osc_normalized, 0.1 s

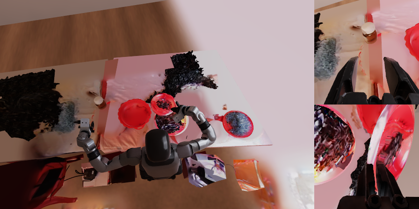R 292 -109 235, 45 60 -66, 43 50 75, 3. L 237 429 253, 86 5 -51, -7 -97 -21, 36. Camera -194 7 1223, 47 -2 -88, -7 -100 -2

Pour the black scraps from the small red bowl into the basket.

[0.023, 0.093, -0.085, 0.055, 0.073, -0.022, 1.00, 0.000, 0.000, 0.000, 0.000, 0.000, 0.000, 0.11]
